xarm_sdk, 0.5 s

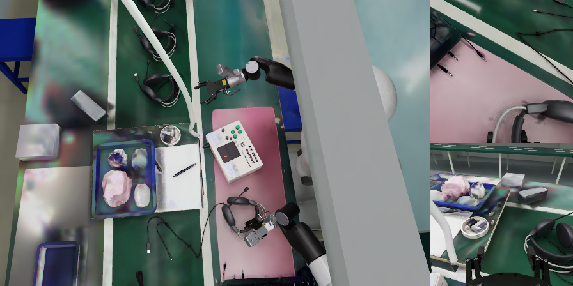R 464 -330 187, 93 27 -25, 28 -96 1, 69. L 276 265 44, 48 18 -86, 54 -83 12, 45. Camera 435 356 1499, -2 -33 -94, -100 5 0
right.set_servo_cartesian([464.1, -329.9, 187.2, 177.9, -75.2, 18.1])
right.set_gripper_position(850)
left.set_servo_cartesian([276.0, 264.7, 43.7, 171.8, -29.7, 36.8])
left.set_gripper_position(550)

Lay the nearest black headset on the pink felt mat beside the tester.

left.set_servo_cartesian([270.2, 261.1, 35.2, 171.6, -29.6, 36.8])
left.set_gripper_position(0)
